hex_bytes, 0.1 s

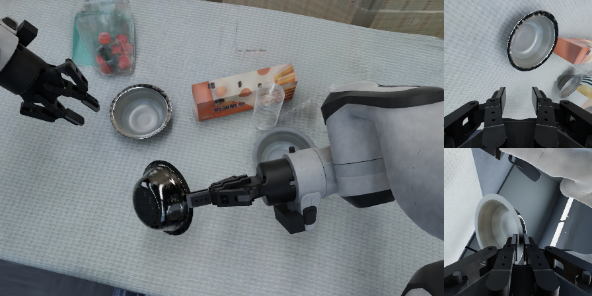R -38 612 163, -97 -3 -22, 13 -87 -47, 7. L -261 636 338, 59 79 -17, 77 -48 42, 36. Camera 785, 0 92 38, 100 0 0

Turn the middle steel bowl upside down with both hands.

80979B86E86771092FFFF88079483A7858B689D93F
